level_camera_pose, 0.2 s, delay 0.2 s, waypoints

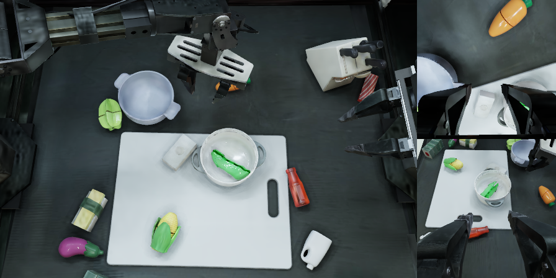R 228 539 210, -86 51 -2, -2 0 100, 42. L -2 662 343, -7 99 -9, 92 3 -38, 41. Camera 761, 1 94 35, 100 -1 0
R557635303414551498498500600042 L500665336493599491592503462041

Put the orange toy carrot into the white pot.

R560631302412546490488500599042 L512668351498600499550501413040
